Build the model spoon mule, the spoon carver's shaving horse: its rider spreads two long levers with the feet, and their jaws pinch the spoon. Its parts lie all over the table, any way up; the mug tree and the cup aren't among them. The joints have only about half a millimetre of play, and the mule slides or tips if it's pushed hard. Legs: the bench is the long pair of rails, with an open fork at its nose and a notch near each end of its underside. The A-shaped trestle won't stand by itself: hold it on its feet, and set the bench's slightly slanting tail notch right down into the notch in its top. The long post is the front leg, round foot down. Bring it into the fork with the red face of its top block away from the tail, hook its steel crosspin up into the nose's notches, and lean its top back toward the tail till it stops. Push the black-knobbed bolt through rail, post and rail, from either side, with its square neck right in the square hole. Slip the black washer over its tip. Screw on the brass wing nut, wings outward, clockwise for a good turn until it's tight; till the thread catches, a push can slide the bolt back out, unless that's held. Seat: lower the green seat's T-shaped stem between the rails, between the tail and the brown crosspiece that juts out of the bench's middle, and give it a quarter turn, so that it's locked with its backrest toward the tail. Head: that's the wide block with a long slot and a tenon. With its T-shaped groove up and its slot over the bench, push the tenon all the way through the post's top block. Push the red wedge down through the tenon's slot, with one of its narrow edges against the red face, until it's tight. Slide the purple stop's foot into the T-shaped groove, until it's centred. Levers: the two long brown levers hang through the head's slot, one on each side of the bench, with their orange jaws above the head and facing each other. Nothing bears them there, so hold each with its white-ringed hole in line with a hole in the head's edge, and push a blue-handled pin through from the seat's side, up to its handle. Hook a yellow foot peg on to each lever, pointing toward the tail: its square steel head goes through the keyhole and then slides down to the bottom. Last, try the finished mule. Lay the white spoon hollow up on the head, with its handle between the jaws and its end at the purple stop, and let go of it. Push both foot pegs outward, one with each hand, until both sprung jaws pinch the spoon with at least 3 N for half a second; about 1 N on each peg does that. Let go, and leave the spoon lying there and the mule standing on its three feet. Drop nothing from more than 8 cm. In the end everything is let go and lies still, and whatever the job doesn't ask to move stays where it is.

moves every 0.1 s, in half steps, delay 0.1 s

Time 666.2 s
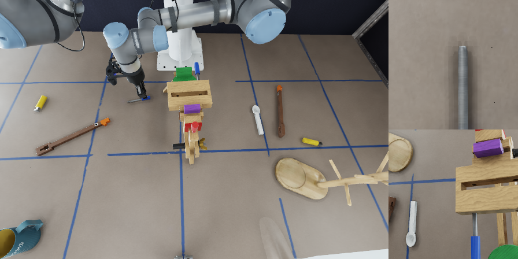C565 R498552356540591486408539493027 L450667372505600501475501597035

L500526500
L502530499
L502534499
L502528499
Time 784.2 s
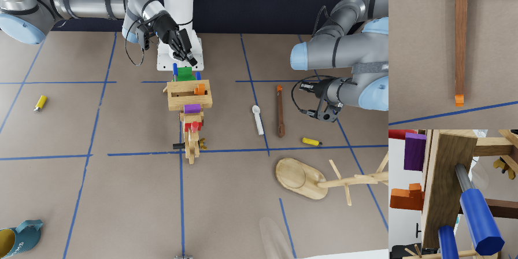C565 R509601357565530430480595522000 L622627358513573567402498520026

L492492509507496496500
L495496504
L497500503
hold
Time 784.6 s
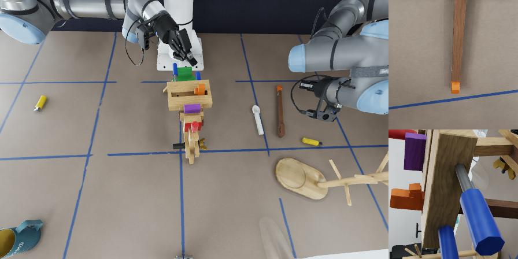C565 R509601357565530430480595522000 L621625360512570570402500518026

hold
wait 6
L501506496
L503522489494502500500
L504546478485504498500
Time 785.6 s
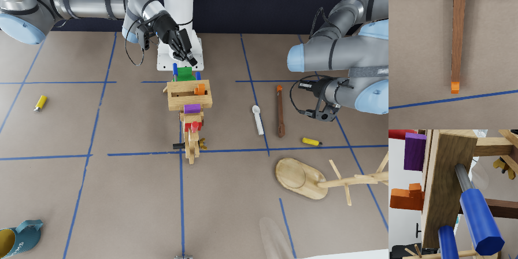C565 R509601357565530430480595522000 L621626360513570570402500518026

L504570470477506499500
L503590462470506498500
L498598459465506500500
L492596459465504500500
